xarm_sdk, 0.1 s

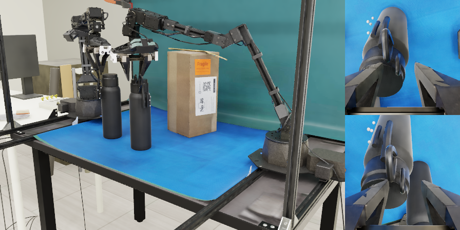R -161 10 266, 9 14 -99, -87 49 -1, 35. L -131 233 274, -1 0 -100, 22 97 0, 34. Camera -990 -812 438, 76 60 -25, 62 -78 0
right.set_servo_cartesian([-161.3, 10.3, 266.1, -179.5, 9.7, -119.0])
right.set_gripper_position(500)
left.set_servo_cartesian([-131.0, 233.0, 274.4, -179.9, -0.3, 167.0])
left.set_gripper_position(489)

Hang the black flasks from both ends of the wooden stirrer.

right.set_servo_cartesian([-161.7, 6.1, 270.2, -180.3, 10.0, -119.5])
right.set_gripper_position(484)
left.set_servo_cartesian([-128.2, 233.3, 270.7, -180.0, -0.2, 167.8])
left.set_gripper_position(484)
